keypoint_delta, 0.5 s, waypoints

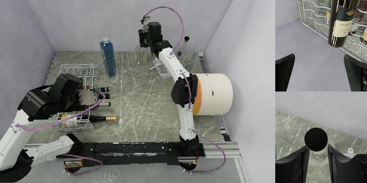R 55 680 791, -35 38 86, 92 -3 39, 30. L -283 618 373, -2 72 70, 6 70 -71, 87. Camera 931, 3 85 52, 100 -4 0

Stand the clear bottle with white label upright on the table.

R498514499533495515478497491 L504509505493504490500510496
